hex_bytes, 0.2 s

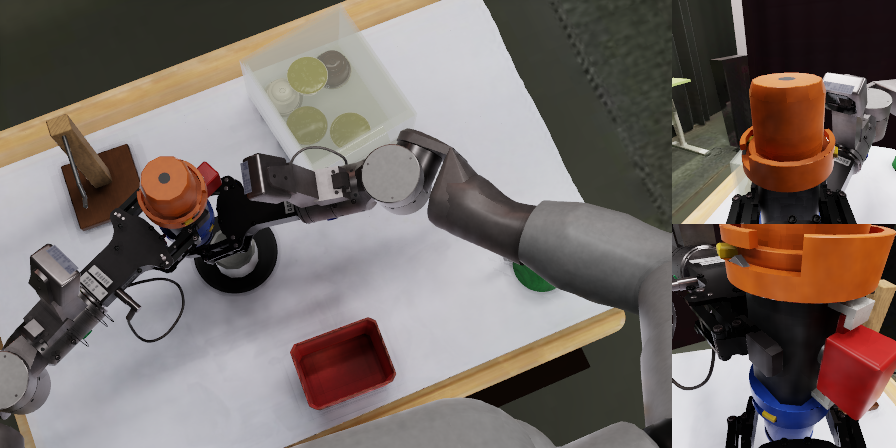R -175 1072 286, -95 29 -14, -15 -1 99, 62. L -172 984 286, 68 0 73, 73 0 -68, 48. Camera 1214, 0 97 26, 100 0 0

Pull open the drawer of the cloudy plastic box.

80D80A69E7EF8188260378027FC802817800B46858
